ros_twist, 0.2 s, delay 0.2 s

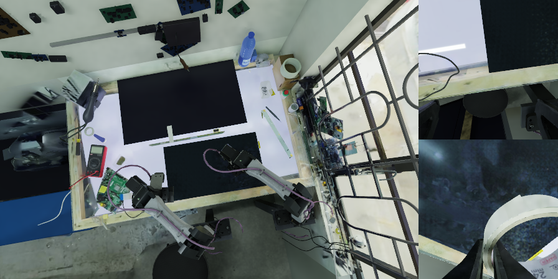R 291 33 94, -2 -2 -100, 55 -83 1, 9. L 221 415 164, -1 -6 -100, -12 -99 6, 90. Camera 229 193 1252, 19 -4 -98, -17 -99 0

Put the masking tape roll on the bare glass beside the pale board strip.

right_twist: {linear: {x: 0.041, y: -0.142, z: 0.002}, angular: {x: -0.01, y: 0.00, z: -0.35}}
right_gripper: {position: 0.002}
left_twist: {linear: {x: 0.000, y: 0.000, z: 0.000}, angular: {x: 0.00, y: 0.00, z: 0.00}}
left_gripper: {position: 0.090}
